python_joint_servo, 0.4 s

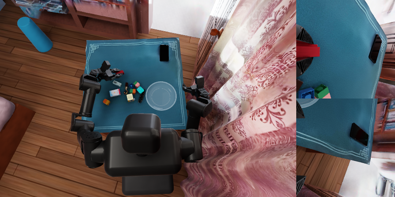R joints -1 -8 -16 -133 34 70 64, 472 -339 120, 77 21 -60, 26 -97 0, 94. L joints -33 30 -19 -85 0 36 -62, 587 171 75, 38 -69 -62, -88 -48 0, 23. Camera -26 -27 1259, 32 -1 -95, -4 -100 -1
right.servo_j([-0.018, -0.135, -0.272, -2.317, 0.599, 1.228, 1.111])
right.gripper.move(0.094)
left.servo_j([-0.567, 0.525, -0.334, -1.476, 0.008, 0.625, -1.089])
left.gripper.move(0.023)

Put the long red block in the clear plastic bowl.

left.servo_j([-0.560, 0.526, -0.339, -1.511, 0.009, 0.648, -1.093])
left.gripper.move(0.000)
